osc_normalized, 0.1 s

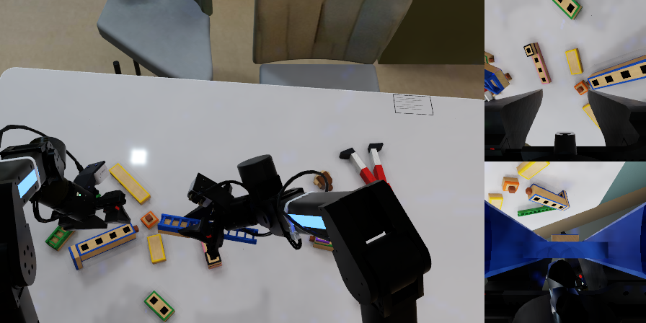R 350 77 195, 1 89 -46, -93 18 33, 31. L 369 223 172, -1 -46 -89, 6 88 -46, 58. Camera 6 -11 1023, 50 -2 -86, -4 -100 1

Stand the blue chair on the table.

[0.000, 0.000, 0.000, 0.000, 0.000, 0.000, 1.00, 0.005, 0.037, -0.041, -0.002, -0.123, -0.131, -0.41]
